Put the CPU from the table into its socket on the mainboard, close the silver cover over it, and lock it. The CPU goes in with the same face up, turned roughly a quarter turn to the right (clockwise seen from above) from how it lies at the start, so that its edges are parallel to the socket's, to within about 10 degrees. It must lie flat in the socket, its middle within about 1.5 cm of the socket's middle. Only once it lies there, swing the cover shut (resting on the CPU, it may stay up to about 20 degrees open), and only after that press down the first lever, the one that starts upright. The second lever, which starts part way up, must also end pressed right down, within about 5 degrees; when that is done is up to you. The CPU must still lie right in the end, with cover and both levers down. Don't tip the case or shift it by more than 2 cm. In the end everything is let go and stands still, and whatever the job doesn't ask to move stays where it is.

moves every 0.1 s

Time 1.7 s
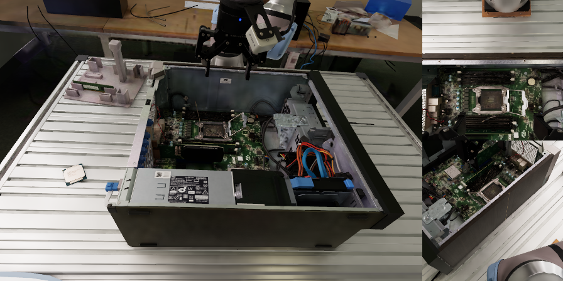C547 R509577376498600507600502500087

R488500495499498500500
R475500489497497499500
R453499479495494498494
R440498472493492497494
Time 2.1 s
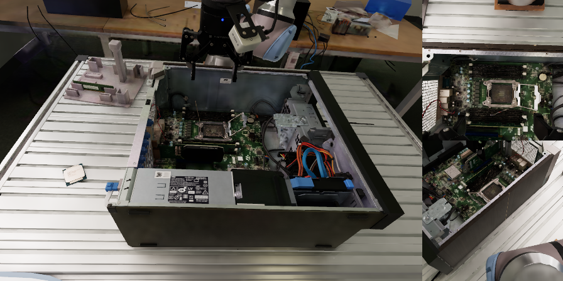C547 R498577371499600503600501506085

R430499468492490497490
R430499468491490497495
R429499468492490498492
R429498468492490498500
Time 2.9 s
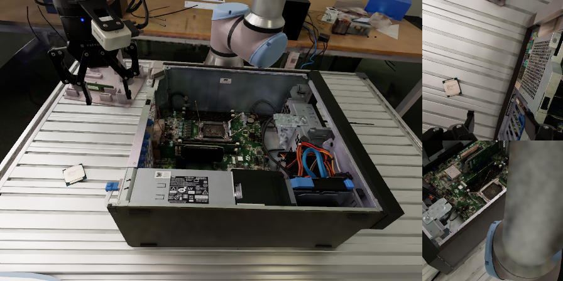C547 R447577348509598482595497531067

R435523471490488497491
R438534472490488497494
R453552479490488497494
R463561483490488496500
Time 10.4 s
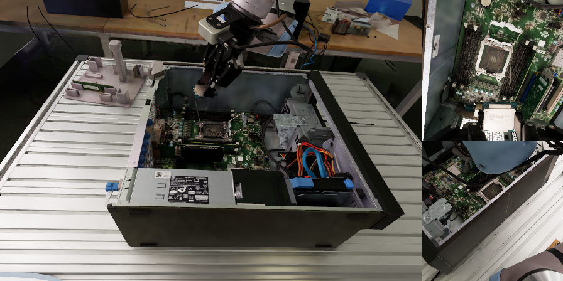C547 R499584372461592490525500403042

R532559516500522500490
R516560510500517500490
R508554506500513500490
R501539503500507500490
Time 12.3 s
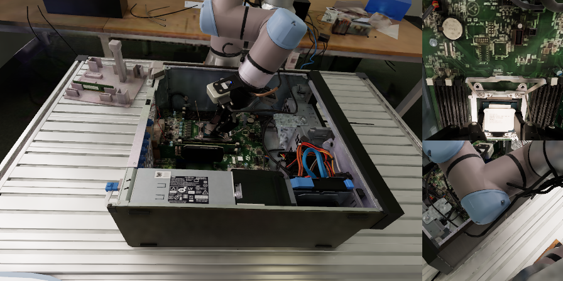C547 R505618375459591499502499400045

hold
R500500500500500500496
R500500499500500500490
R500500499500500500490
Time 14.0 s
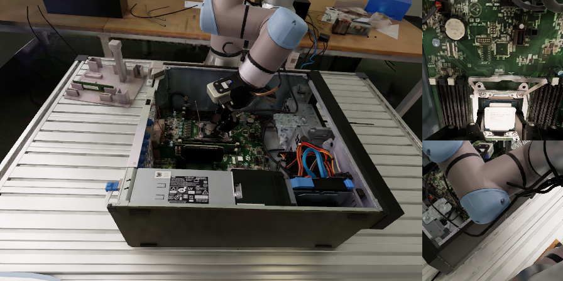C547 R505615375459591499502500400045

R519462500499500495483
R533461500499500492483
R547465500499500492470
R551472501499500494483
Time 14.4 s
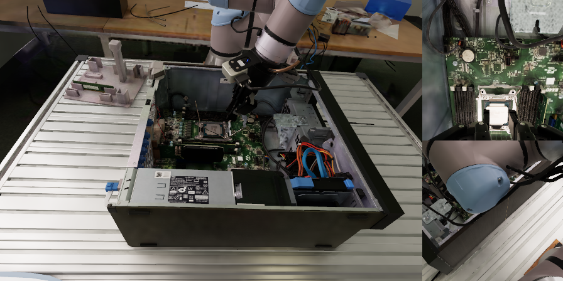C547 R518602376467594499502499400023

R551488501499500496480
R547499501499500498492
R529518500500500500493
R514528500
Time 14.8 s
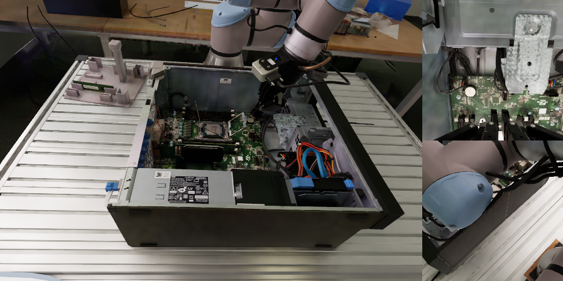C547 R532603376469595498502498400008

R494527500
R486518501
R477501501
R475490501
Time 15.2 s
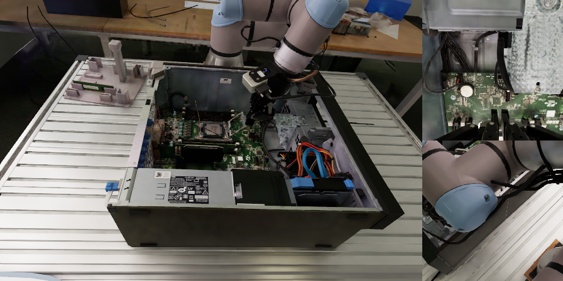C547 R527608376469595498502498400008

R473483500
R472485500
R470491499
R468496499
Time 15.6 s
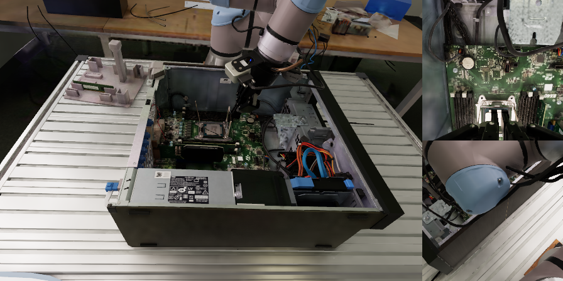C547 R516603375469595498502499400008

R466497500500500502519
R464493500500500505519
R464487500500500508540
R464483500500500509531
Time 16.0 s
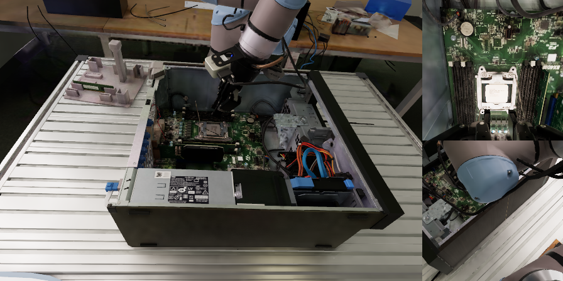C547 R503600375463593498502499400032

R458484499500500508536
R450487498499500506527
R455501498499500503515
R466512500
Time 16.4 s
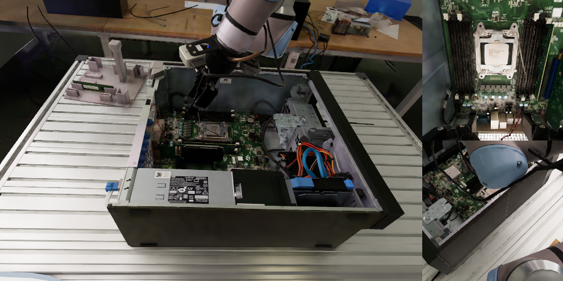C547 R487597374457590497503498400063

R484521500
R494522501
R501515501
R500506501
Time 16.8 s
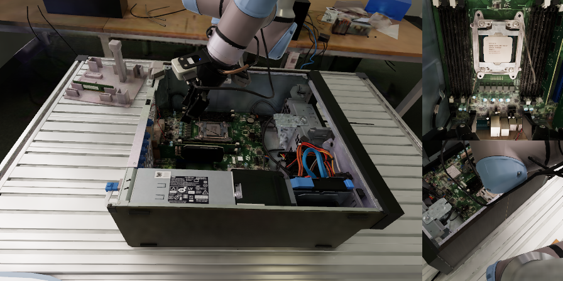C547 R484604374457590497503498400063

hold
hold
R512499501
R523497502
R535499502
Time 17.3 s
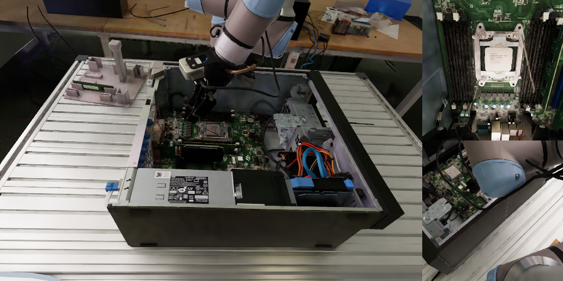C547 R490603375457590498503498400063

R536501501
R536509501
R534514501
R524522501
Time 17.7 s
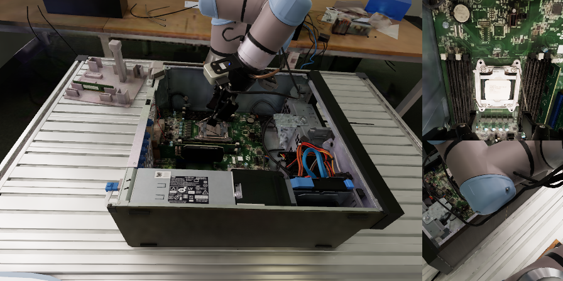C547 R503607375457590497503498400063

R515525501
R506523501
R504518500
R503512501
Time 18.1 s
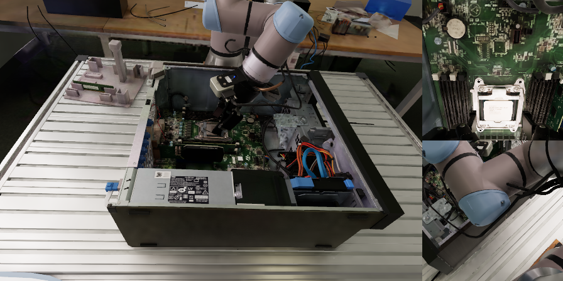C547 R505614375457590497503498400063

R503509501
R503507501
R502507501
R502507501
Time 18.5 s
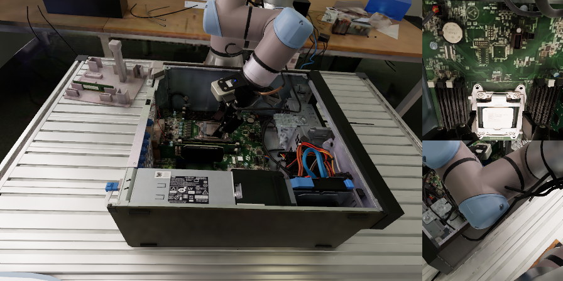C547 R506617375457590497503498400063

R502506501
R501505501
R500503502
R492500501502500500500
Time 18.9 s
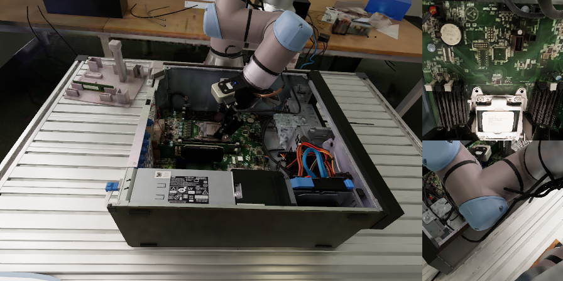C547 R506618375457590497503498400063

R484497500504501500500
R477496499505501500500
R476497498504500500500
R483501499
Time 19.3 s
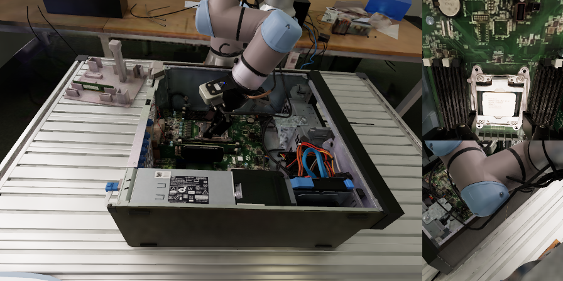C547 R499617375456590502502503400063

R491504499
R498503500
R500502501
hold
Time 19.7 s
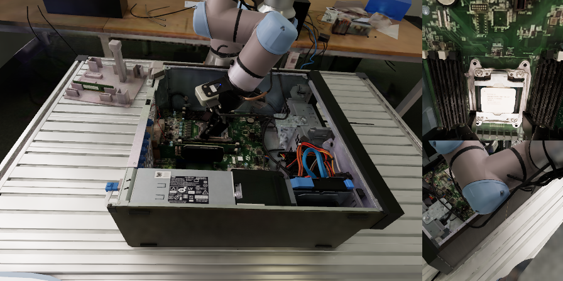C547 R497618374456590502502504400063

hold
R500489500
R500478500
R501456499499500499500
R503443498499500497500
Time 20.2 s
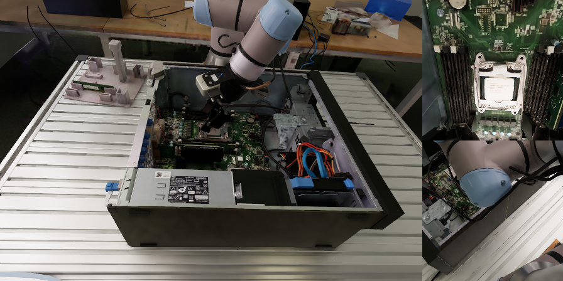C547 R498608375457590502502504400063

R508432496498501492508
R513433495498501488508
R515441495497500487516
R514449495497500488509
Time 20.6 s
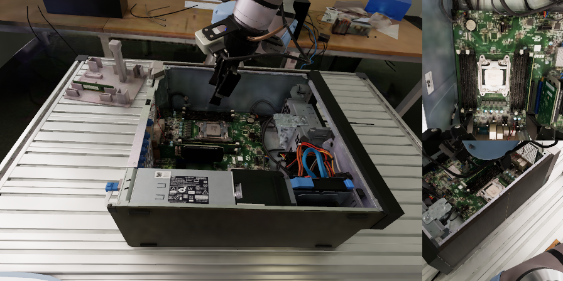C547 R502584373470596500502501400075

R510465497497500491508
R507474497498500493500
R503489499499500497500
R501494499
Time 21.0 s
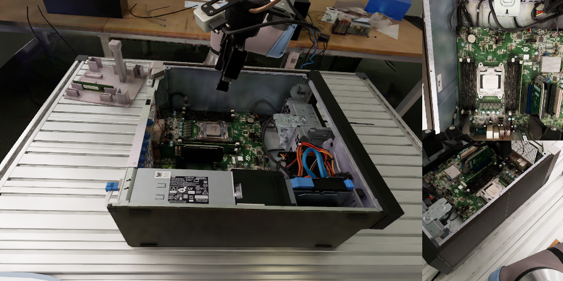C547 R505576372478598498502499400079

hold
hold
hold
hold
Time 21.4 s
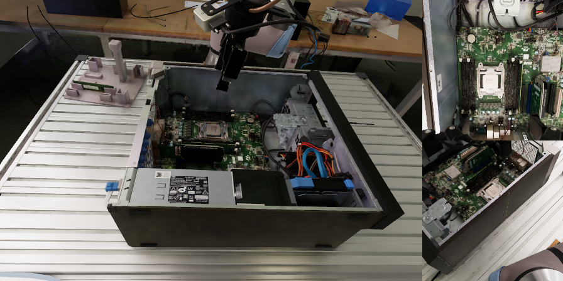C547 R505576372478598498502498400079

hold
hold
hold
hold
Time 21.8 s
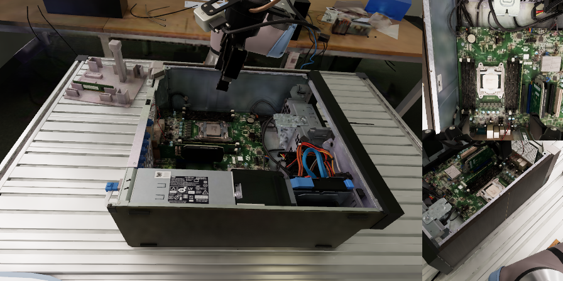C547 R505576372478597498502498400079

hold
hold
hold
hold
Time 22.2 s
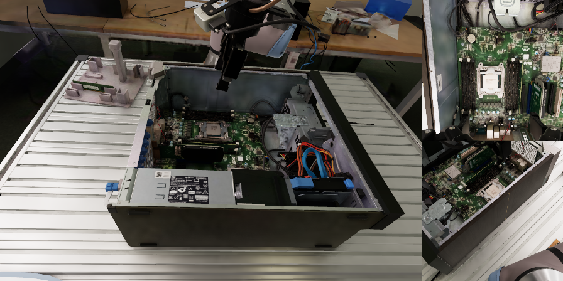C547 R505576372478597498502498400079

done
